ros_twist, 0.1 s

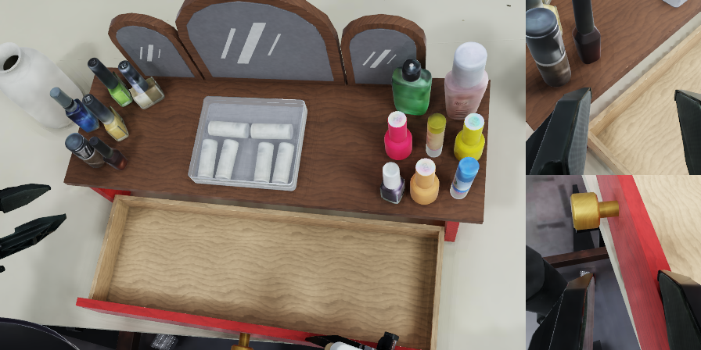R 129 -87 72, 26 88 -40, 96 -26 5, 25. L 259 188 173, 57 -67 -47, -76 -65 -1, 37. Camera 95 -189 709, 34 25 -91, 9 -97 -23

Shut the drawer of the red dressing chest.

right_twist: {linear: {x: 0.082, y: -0.004, z: -0.020}, angular: {x: 0.09, y: -0.07, z: -0.22}}
right_gripper: {position: 0.024}
left_twist: {linear: {x: 0.003, y: 0.002, z: 0.003}, angular: {x: 0.00, y: 0.00, z: 0.00}}
left_gripper: {position: 0.038}
